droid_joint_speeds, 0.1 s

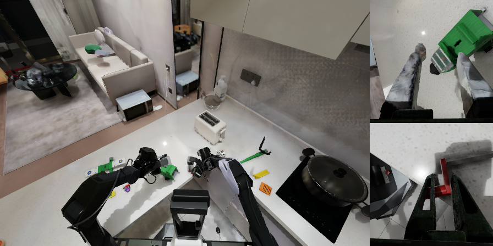R joints 28 141 -99 16 20 -39, 429 -27 19, 14 53 -84, 95 -32 -5, 16. L joints -27 95 -57 -3 5 54, 386 156 212, 66 -29 -69, -75 -32 -58, 39. Camera -50 2 966, 70 3 -72, 4 -100 0

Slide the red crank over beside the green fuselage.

[0.02, -0.92, 1.26, -0.62, -0.12, 0.03, 0.84, -0.45, 0.73, -0.64, 0.33, 0.53, -1.58, 0.67]
